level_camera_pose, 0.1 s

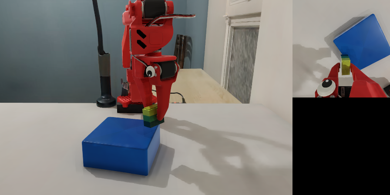R 18 128 336, 1 100 -4, -68 4 74, 15. Camera 215, 0 30 96, 100 1 0
R504532334501600496432504574015

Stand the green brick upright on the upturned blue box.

R500532334501600497443503582000
